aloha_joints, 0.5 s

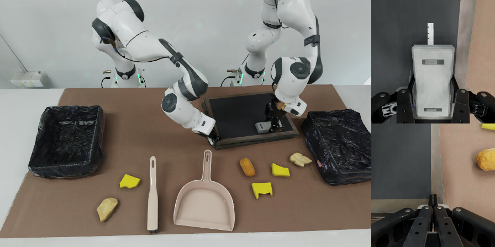R joints 15 35 23 -94 32 142 -86, 563 106 65, -7 61 -79, 99 11 0, 1. L joints 33 -1 -43 -133 -1 132 -102, 497 355 63, -2 0 -100, 99 12 -2, 49. Camera 1092 -55 889, -60 1 -80, 2 100 0
[0.574, -0.023, -0.751, -2.323, -0.024, 2.297, -1.781, 0.56, 0.264, 0.608, 0.408, -1.646, 0.558, 2.477, -1.505, 0.01]

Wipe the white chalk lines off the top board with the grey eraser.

[0.606, -0.076, -0.702, -2.382, -0.071, 2.337, -1.672, 0.09, 0.266, 0.631, 0.407, -1.636, 0.555, 2.481, -1.512, 0.00]
